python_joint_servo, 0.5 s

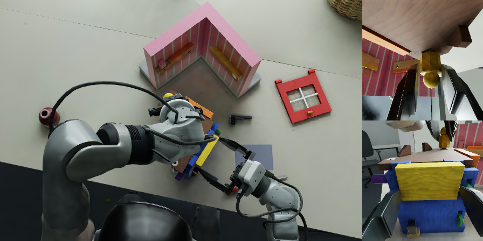R joints 6 -36 5 -15 36 -3 58, 224 -65 119, 37 93 2, 93 -37 -2, 71. L joints -145 26 -124 -15 -27 26 -57, 306 38 174, 50 27 -83, -48 88 0, 26. Camera 77 -32 936, 25 5 -97, 20 -98 0
right.servo_j([0.104, -0.634, 0.092, -0.262, 0.628, -0.060, 1.008])
right.gripper.move(0.071)
left.servo_j([-2.530, 0.447, -2.170, -0.256, -0.474, 0.452, -0.992])
left.gripper.move(0.026)

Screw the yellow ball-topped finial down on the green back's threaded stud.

right.gripper.move(0.031)
left.servo_j([-2.576, 0.654, -2.280, -0.430, -0.126, 0.140, -0.769])
left.gripper.move(0.000)
